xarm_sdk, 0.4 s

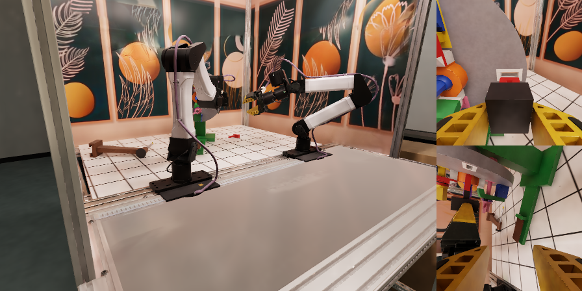R 215 -144 206, 70 60 -39, -6 -49 -87, 45. L 310 -38 245, 82 -57 -1, -57 -82 1, 38. Camera -667 608 328, 80 -54 -26, -55 -83 0
right.set_servo_cartesian([215.1, -144.1, 206.2, -114.4, -17.9, -41.4])
right.set_gripper_position(409)
left.set_servo_cartesian([310.0, -37.9, 244.8, 137.4, -88.8, 8.1])
left.set_gripper_position(346)

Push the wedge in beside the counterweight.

right.set_gripper_position(420)
left.set_servo_cartesian([318.7, -43.2, 243.5, 136.2, -89.0, 8.9])
left.set_gripper_position(245)
